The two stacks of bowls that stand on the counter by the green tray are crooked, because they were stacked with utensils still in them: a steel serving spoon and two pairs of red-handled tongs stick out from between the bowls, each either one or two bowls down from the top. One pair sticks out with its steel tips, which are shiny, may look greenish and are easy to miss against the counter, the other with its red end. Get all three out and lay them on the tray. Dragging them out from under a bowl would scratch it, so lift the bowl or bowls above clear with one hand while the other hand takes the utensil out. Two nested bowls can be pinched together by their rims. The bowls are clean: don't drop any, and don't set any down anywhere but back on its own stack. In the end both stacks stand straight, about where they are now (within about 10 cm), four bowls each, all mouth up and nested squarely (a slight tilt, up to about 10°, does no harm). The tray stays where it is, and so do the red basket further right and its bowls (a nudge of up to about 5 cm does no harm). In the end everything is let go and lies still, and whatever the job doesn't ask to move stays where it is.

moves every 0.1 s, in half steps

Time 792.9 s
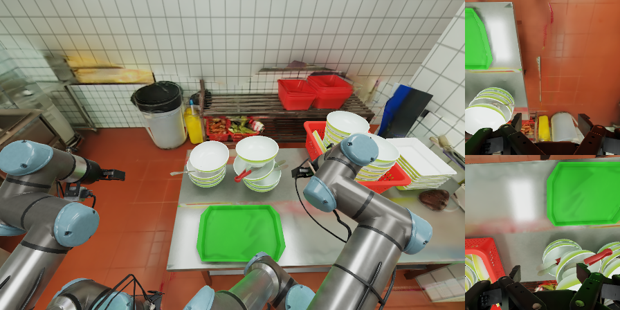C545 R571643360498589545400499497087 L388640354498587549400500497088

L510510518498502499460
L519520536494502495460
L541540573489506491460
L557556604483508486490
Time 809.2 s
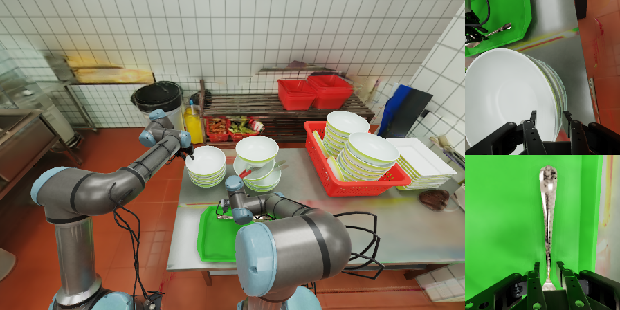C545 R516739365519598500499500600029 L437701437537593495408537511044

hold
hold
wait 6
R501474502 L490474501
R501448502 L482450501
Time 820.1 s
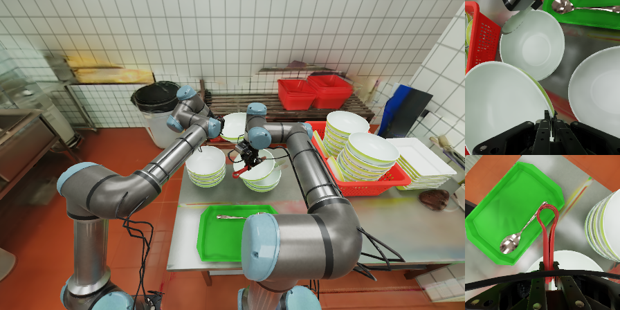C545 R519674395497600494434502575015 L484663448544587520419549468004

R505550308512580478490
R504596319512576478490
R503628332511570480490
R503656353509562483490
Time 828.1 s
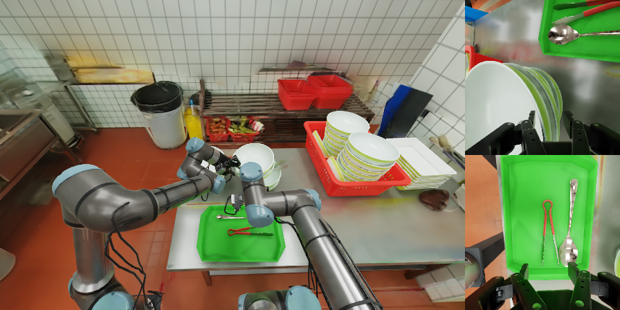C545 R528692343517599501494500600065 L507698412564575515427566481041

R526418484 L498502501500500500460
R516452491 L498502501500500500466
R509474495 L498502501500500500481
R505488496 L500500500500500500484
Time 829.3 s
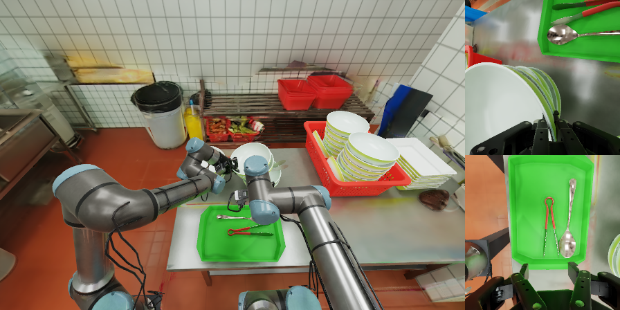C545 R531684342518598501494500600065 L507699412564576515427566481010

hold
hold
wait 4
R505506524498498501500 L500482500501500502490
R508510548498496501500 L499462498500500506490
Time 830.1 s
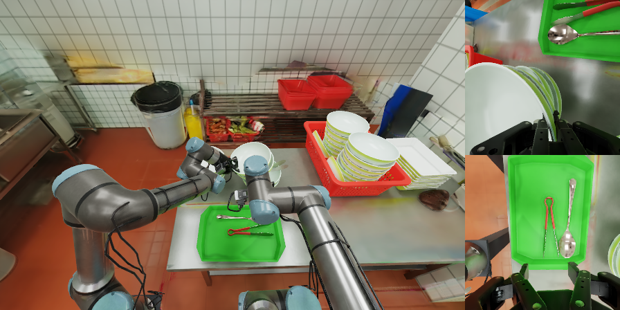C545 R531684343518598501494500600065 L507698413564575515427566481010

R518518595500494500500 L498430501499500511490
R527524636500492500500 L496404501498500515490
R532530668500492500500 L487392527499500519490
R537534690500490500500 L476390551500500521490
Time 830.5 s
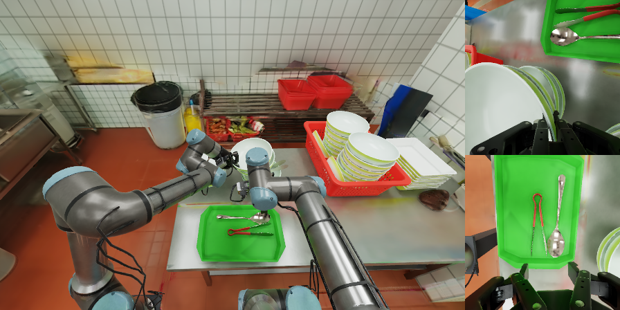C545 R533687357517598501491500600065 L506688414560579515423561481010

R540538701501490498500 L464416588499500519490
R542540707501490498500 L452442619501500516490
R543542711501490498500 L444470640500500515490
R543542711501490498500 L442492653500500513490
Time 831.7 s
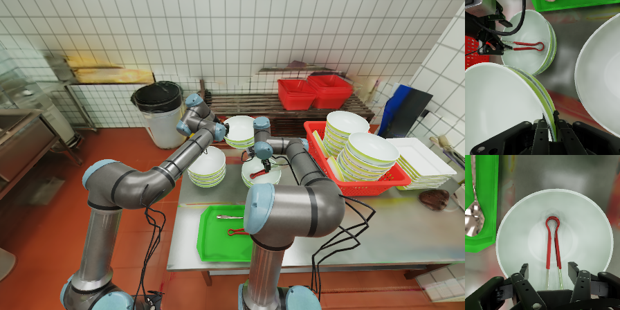C545 R546700423519598503480501598065 L490678458547587515415549481010

R507504529 L491508519
R504500513 L497508509
R502500508 L497508505
R501498504 L499508502
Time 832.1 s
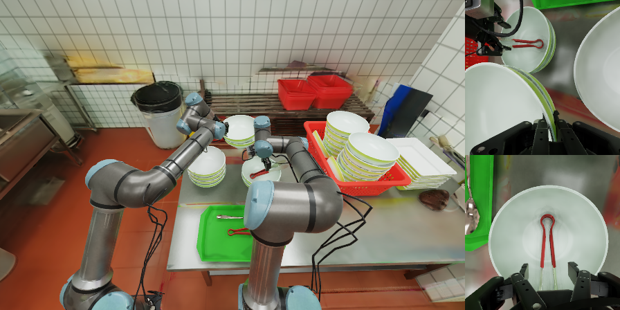C545 R547700425519598504480500598065 L489679460547587515415549481010

L498506501
L500504500
hold
hold
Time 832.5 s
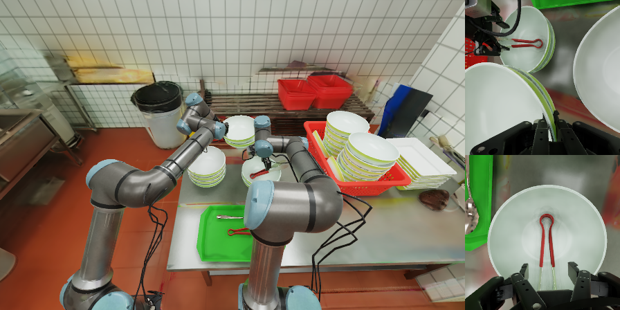C545 R547700425519598504480500598065 L489679460547587515415549481009

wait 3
R502522501499504498500
R507544502499506496500
R509566503499508496500
R514582504499506496500
R514582504
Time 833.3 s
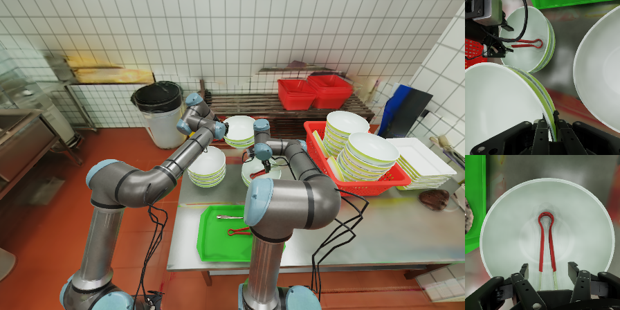C545 R548707426520598503482500598065 L489680460547587515415549481009

R513576502
R511554501499502498460
R508534500500502500460
R506518498500502500460
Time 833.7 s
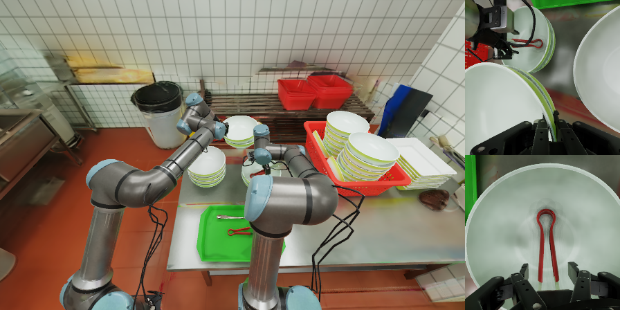C545 R549713426521598503483501599059 L489679460547587515415549481009

R504508499
R502504499500500500460
R500500500500500500463
R500500500500500500474
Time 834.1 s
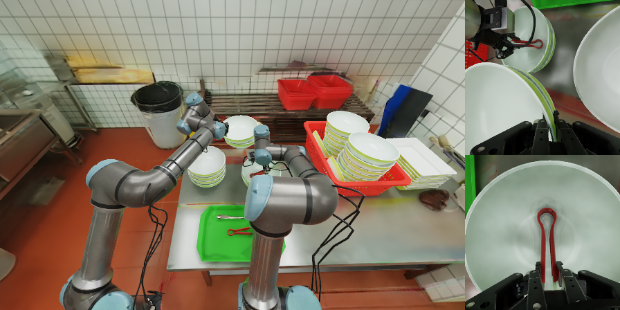C545 R549714426521598503483500599021 L489679460547587515415549481009

R500500500500500500474
R500502500500500500482
R500502500500500500484
R500502500500500500484
R500474500500500500484
R500448500
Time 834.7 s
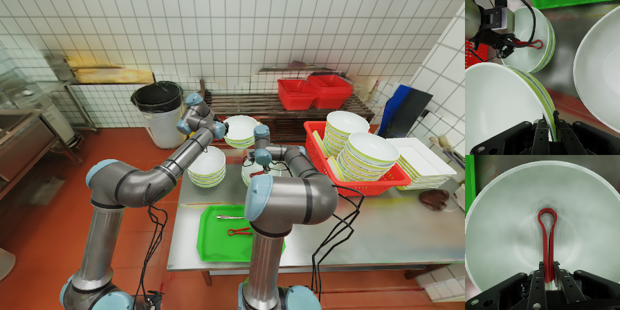C545 R549714426521598503483501599016 L489679460547587515415549481009

R496406487
R491370476501500502490
R470382430500502508490
R453404385500504513490
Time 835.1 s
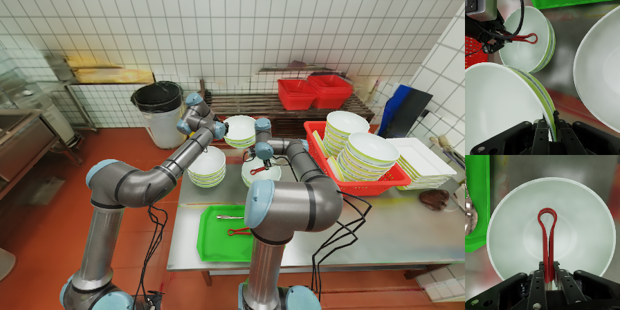C545 R548702423520598503484501599016 L489679460547587515415549481009

R437442346499506517490
R426474318498508520490
R420500305498508521490 L513502481
R418518299498508521490 L524502461
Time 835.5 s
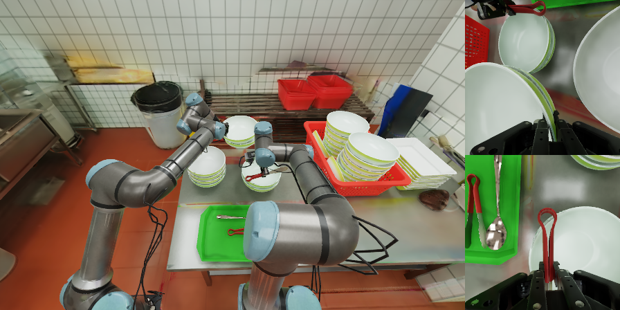C545 R540697403512599501486500599016 L490680459547587515415549481009

R416534298499508523490 L549500427
R416546300499508523490 L568500400501500502491
R417560302498508521490 L583500374
R419570303498508521490 L594500361501500504491
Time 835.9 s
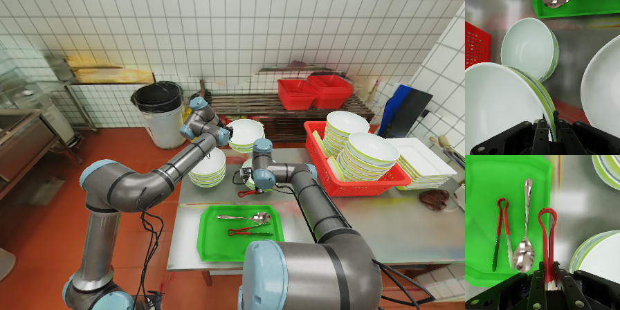C545 R530702378503600500490500599016 L497680448546587514415548481009

R420582307498508521490 L600504353
R424590310498508521490 L601508350
R425600314498508521490 L599518351501500504491
R426604318498508521490 L596524354
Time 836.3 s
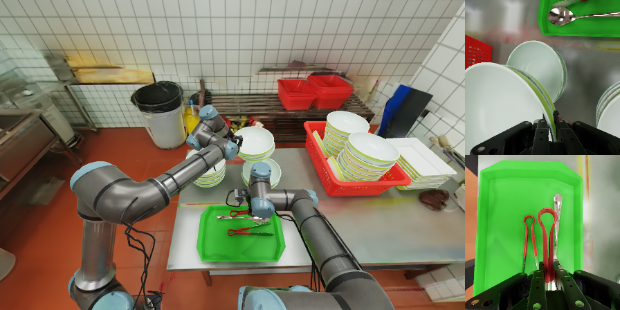C545 R521712355494600499493500600016 L509681431545588515414547481009

R428604325499508519490 L586530369
R431602333499508519490 L576532385
R444586362500506515490 L553526419
R454568391500506513490 L534518448
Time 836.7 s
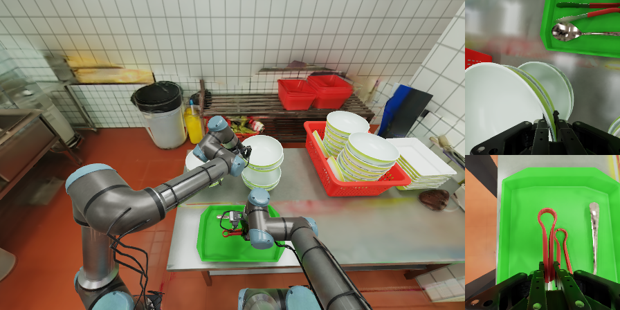C545 R512725336486599499496500600016 L518684417544588515413546481009

R470546428500504508490 L518510471
R482526455 L509504487
R491514476 L505502494
R495506489
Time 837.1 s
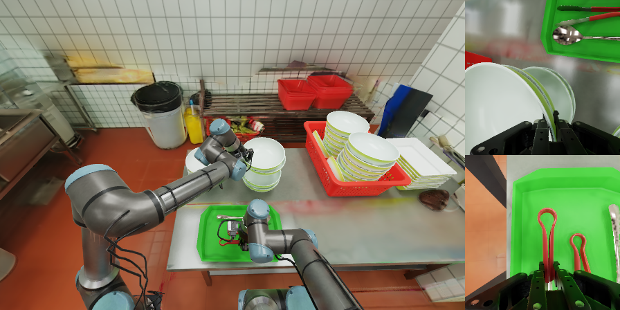C545 R510729329483599499498500600016 L520685414544588515413546481009

R496502495
hold
hold
hold
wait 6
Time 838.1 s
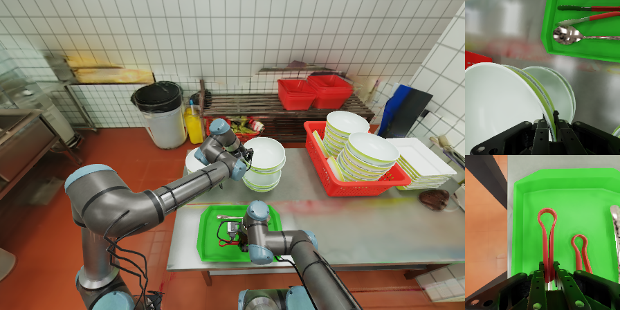C545 R509729328483599500498500600016 L520685414544588515414547481009

hold
R501512502 L500518500
R500522500 L498534501501500502491
R500536500 L496556501501500504491
R499548498 L494574502
R499550498 L496584501
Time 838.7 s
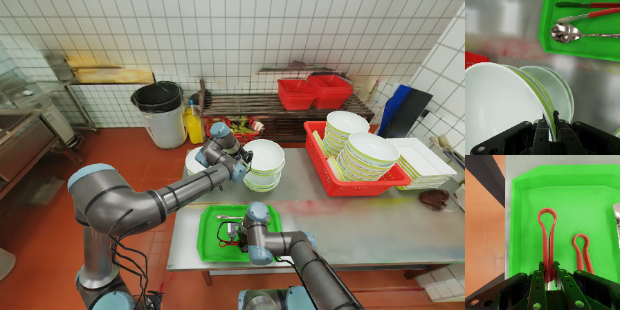C545 R509732329483599500498500600015 L520690414544589515413546481009

R499548498 L498586501
R499542498 L498576501
R499538498 L500564500
R499528498 L499544498
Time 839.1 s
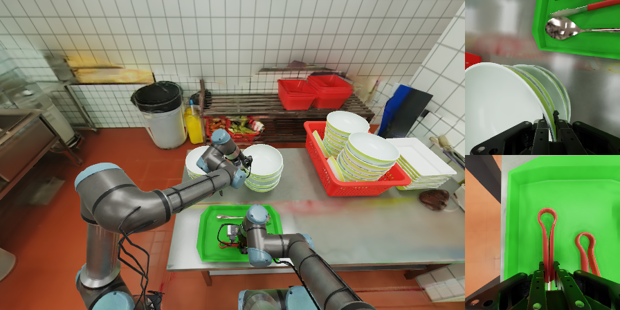C545 R509737329483599500498500600015 L520699415543589515413545481009

R499520498 L499530498
R499512498500502500540 L499516498501500502540
R499506498500502500540 L499508498501500502540
R499502498500500500540 L500504500501500502540
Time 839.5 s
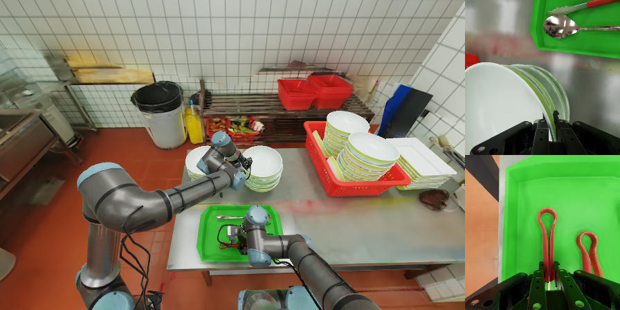C545 R509739329483599500498500600019 L520701415543589516413545481011

R499500496498500501540 L500502500500500500540
R501500498498500501532 L499502498498500501540
R501500498498500501517 L499502498498500501527
L499502498498500501512
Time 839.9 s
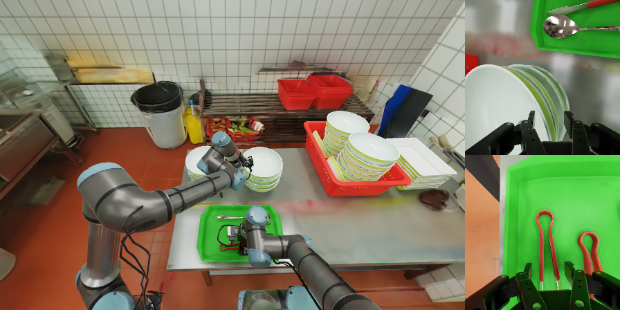C545 R509739328483599499498500600055 L520701414543589515413545481050

L500502500500500500507
L498502501500500500505
hold
hold
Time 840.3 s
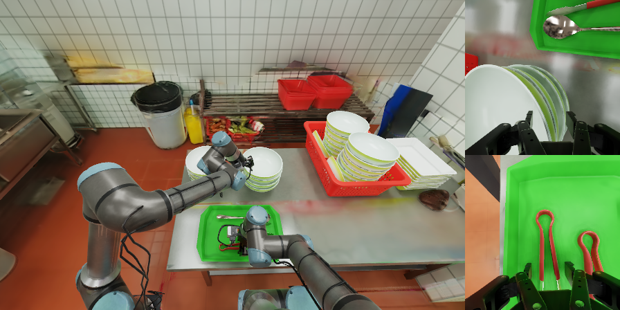C545 R509739328483599499498501600055 L520702415543589515413545481056

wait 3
R500480500 L491480497
R499458498 L481460493
R499424498 L464426486
R499396498 L452394481
R499374498 L430378482
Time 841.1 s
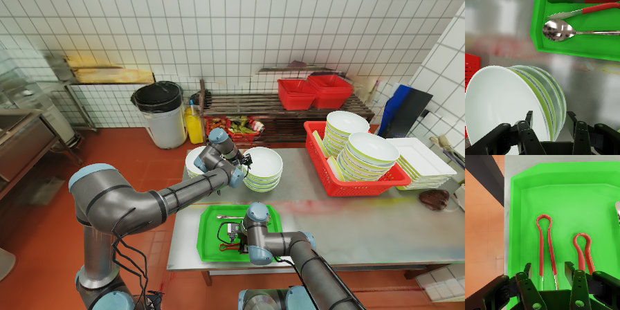C545 R509731329483599499498500600055 L516695413542589515413545481056

R499360498 L410368486
R499356498 L383372494
R499356498 L361378503
R499378496 L352390509
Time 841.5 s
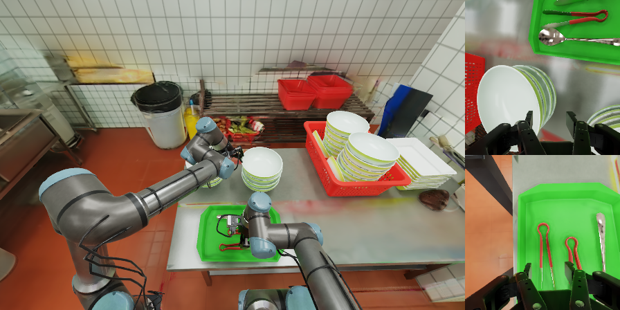C545 R509715329483599499498500600055 L503681412542589515412545481056

R499400496 L349398512
R499434496 L374418511
R499460498 L398434508
R499480498 L433454506
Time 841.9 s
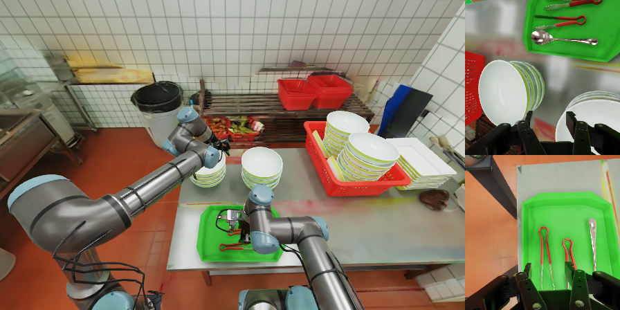C545 R509705329483599499498500600055 L487671414542589515413545481056

R500490500 L459470504
R500496500 L480480502
L490486501
L496490499
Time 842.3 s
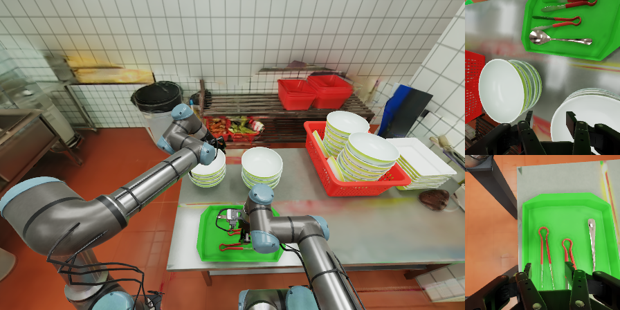C545 R509704329483599499498501600055 L483669414542589515413545481056

L498492499
L500494500
hold
hold
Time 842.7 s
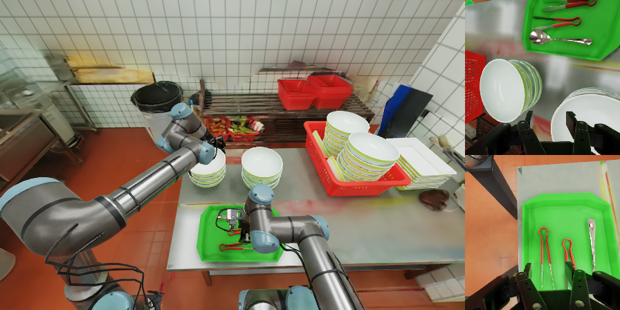C545 R509704329483599499498501600055 L483668414543589515413545481056

hold
hold
hold
hold
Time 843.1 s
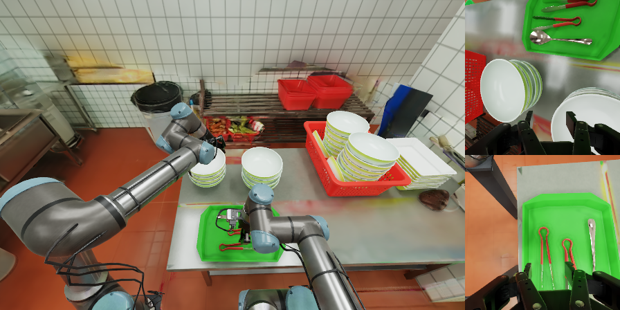C545 R509704329483599499498500600055 L483667414543589515413545481056

hold
hold
hold
hold
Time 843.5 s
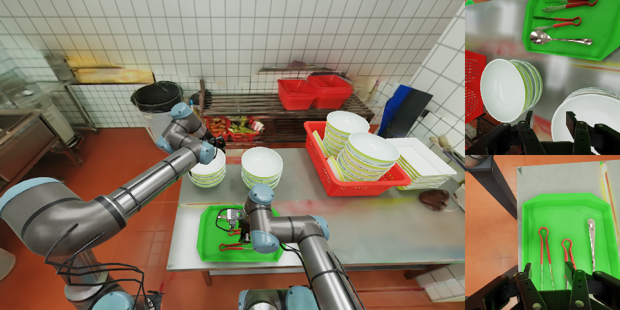C545 R509704329483599499498500600055 L483667414543589515413545481056

hold
hold
hold
hold
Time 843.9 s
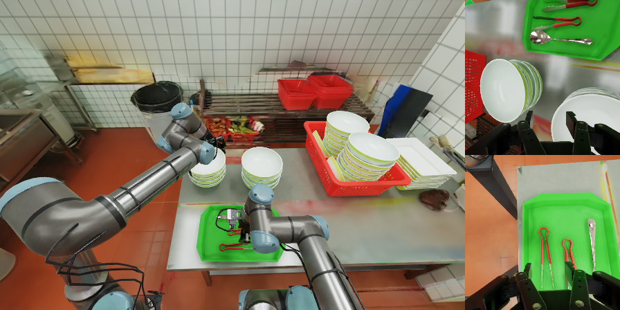C545 R509704329483599499498501600055 L483668414543589515413545481056

done
